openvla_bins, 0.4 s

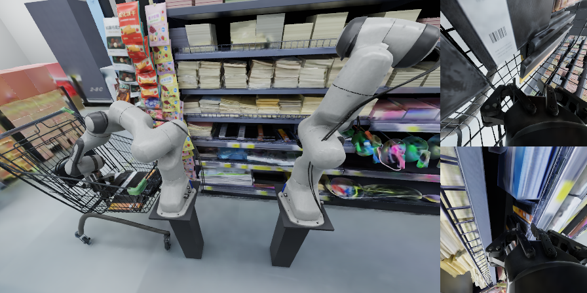R 509 -68 1078, -12 -15 98, 12 98 17, 35. L -695 368 997, 55 83 -11, 51 -43 -74, 60. Camera 689, -6 -81 -58

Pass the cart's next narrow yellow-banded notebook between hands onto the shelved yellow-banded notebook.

128 128 127 128 128 128 101 130 133 133 129 128 128 175
